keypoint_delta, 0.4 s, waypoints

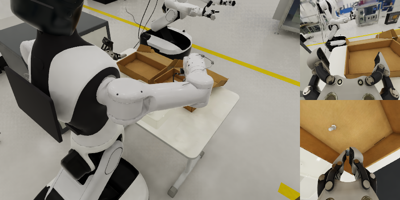R 228 810 904, 0 99 17, 100 0 0, 8. L -209 691 1214, 67 -5 74, 73 17 -66, 126. Camera 879, 0 69 72, 100 0 0

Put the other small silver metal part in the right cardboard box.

R506526506509500500493500499
